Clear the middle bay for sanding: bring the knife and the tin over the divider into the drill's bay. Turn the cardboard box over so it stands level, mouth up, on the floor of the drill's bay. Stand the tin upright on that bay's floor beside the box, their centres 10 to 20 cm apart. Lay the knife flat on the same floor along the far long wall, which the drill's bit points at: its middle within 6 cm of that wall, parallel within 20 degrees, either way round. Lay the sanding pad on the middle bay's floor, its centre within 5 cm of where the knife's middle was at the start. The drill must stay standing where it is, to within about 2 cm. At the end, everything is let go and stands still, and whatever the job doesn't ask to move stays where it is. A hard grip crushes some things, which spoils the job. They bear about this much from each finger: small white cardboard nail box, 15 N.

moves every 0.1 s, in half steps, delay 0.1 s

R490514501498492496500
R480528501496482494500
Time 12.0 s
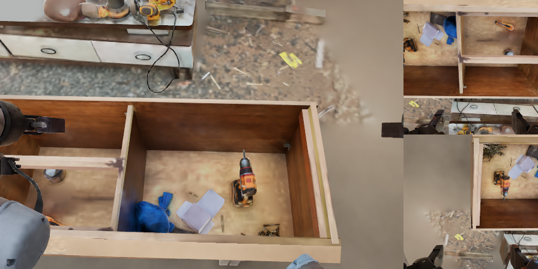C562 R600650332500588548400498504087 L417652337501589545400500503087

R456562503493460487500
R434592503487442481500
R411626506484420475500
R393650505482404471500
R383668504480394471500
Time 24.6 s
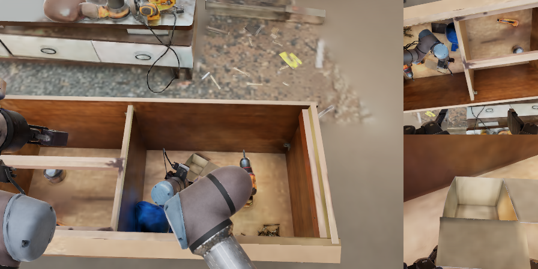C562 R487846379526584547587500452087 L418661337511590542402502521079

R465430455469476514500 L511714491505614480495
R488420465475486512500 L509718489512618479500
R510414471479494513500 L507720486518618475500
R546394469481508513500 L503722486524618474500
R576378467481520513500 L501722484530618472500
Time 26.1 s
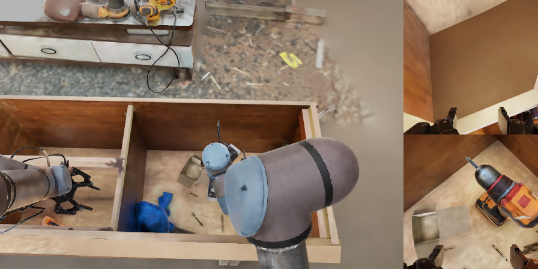C562 R518789358508599514572503431087 L418762330577563489537470588057

R642330442493538512500 L508700436532556450500
R642332442493538510500 L516690441523546452500
R642332442493538510500 L521672451511534461500
R643332440491538509500 L525654464502526468500
R643332440491540507500 L524646476495520482500
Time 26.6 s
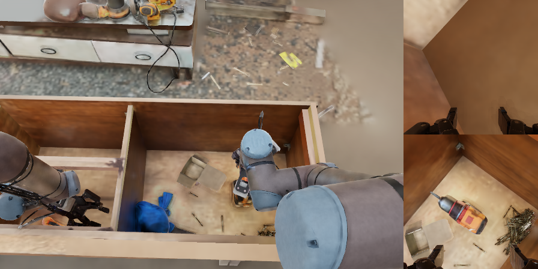C562 R540763350505600508557504418087 L419791322585546473550447568058

R643332440491540507500 L523642486490516493500
R643332440491538507500 L514642495486510505500
R641332440491538507500 L506642500483506513500
R634338443493536508500 L489640507480498523500
R628346447494534506500 L475636510478492529500
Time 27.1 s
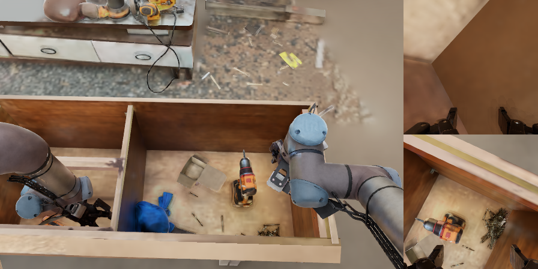C562 R562738341502600503539502408087 L421813320584541465553449567058

R605372457496528504500 L451630513475486540500
R585396466496524504500 L429624511471480548500
R556430476496516502500 L397614509468476560500
R533456486498510502500 L371604507463474570500
R517476491 L347588505467474574500
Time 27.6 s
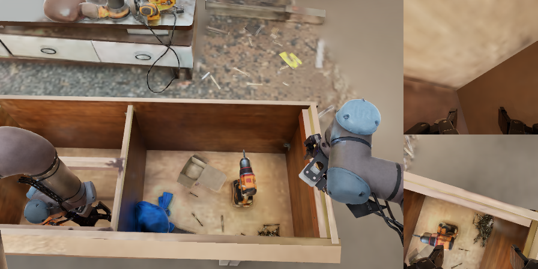C562 R577720335500600500525500403087 L413832321576554464557471577058

R508486497 L331574504469474576500
R504492498 L321558508479478571500
R502496500 L317546509487482567500
L326534516498490558500
L336526523506496551500
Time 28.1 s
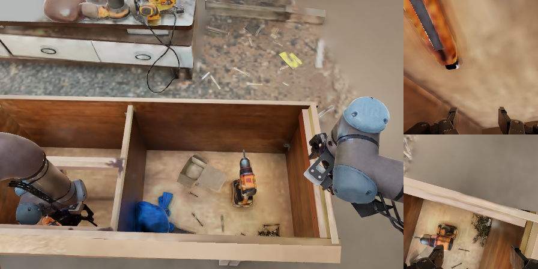C562 R578718334500600500523500403087 L389843322557574463552503585058

L364520523509500539500
L388516524512504529500
L425510519509504519500
L451506513507502511500
L473502508504502506500
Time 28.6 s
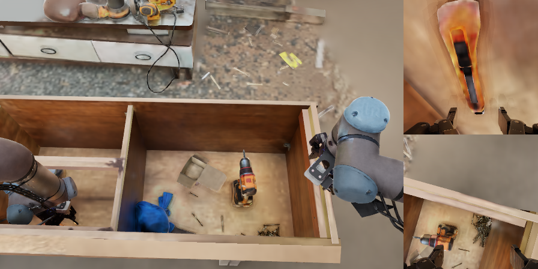C562 R578718334500600500523500403087 L370846325541585466551509586058

L486500505
L492500503
L496500504
L496500502
hold
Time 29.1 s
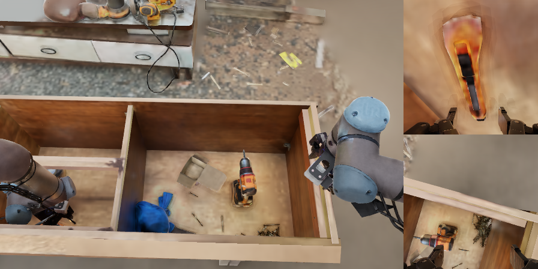C562 R578718334500600500523500403087 L368846325539586467551510585058

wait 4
L488502505504502502500
L473504508508506505500
L455508515511512509500
L440510520513516511500
L440510522513516511500
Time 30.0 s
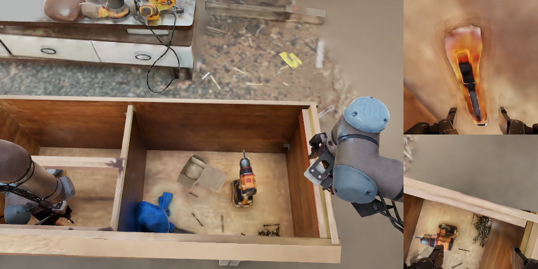C562 R578718334500600500523500403087 L365847327537587468553508584058

L444510520511514511500
L459510513508510507500
L475508506506506504500
L491506511506502500485
L503506518506498496485
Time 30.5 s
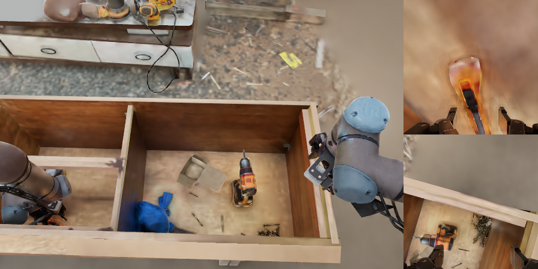C562 R578718334500600500523500403087 L357848330531591471558506581058

L512504525508496495460
L518504529509494493460
L516504525506494494460
L513502519504496496460
L519500513507500492464
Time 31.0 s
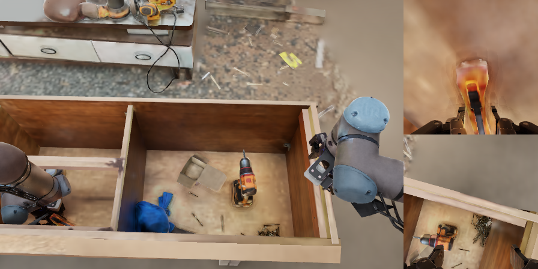C562 R578718334500600500523500403087 L358848333533591476557501582035

L527494510509504489466
L551486512516512477466
L569480511518518469467
L573476511520520467490
L571476511518520467490
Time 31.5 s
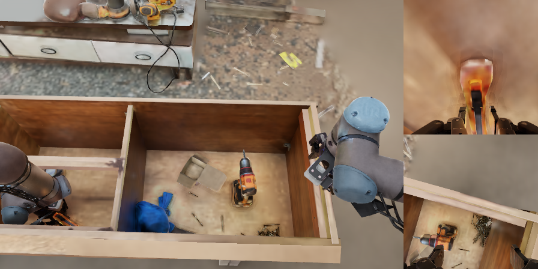C562 R578718334500600500523500403087 L363847335540589479559492580033

L556482508514514475490
L538488505509510485490
L522494502505506490490
L512498501
L508498501
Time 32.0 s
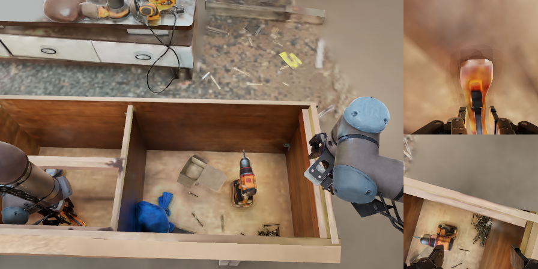C562 R578718334500600500523500403087 L370844336548586482563480575033

L504500500
hold
hold
hold
hold
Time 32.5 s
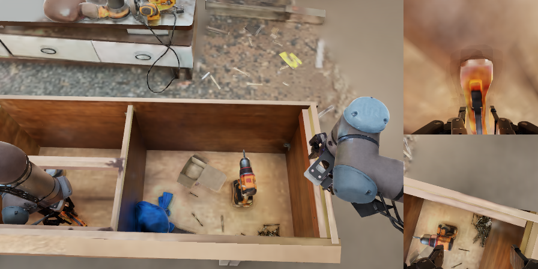C562 R578718334500600500523500403087 L371844336549585482564479574033

hold
L518498499502504494490
L536494499507510488490
L574486497514522473490
L609478494519532461490
L639470488524536450490
L658466481524538444490
L669458470520534439490
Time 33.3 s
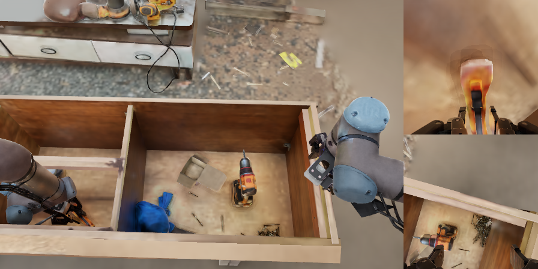C562 R578718334500600500523500403087 L383842336559578482568464564033

L671450462516532439490
L658440455508526442490
L644430450502520448490
L618418450495516456490
L596406453491512463490
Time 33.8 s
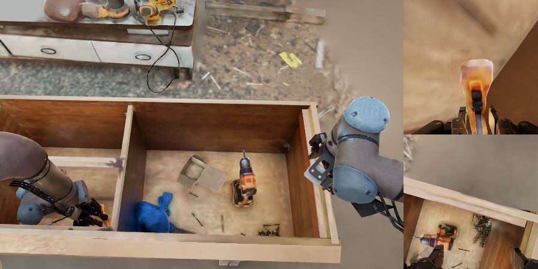C562 R578718334500600500523500403087 L405835331576561477563441551033

L567394461488506473490
L547384465485502479490
L526378472485496487490
L512372479485492491490
L497362484484484495490
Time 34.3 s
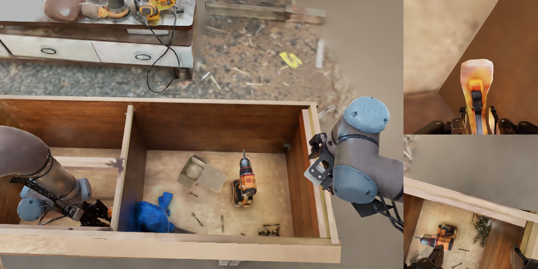C562 R578718334500600500523500403087 L417818325584546470554435553033

L485356489484478499490
L474344494483474507490
L468336500483472513490
L467322508485472519490
L469310514486472521490
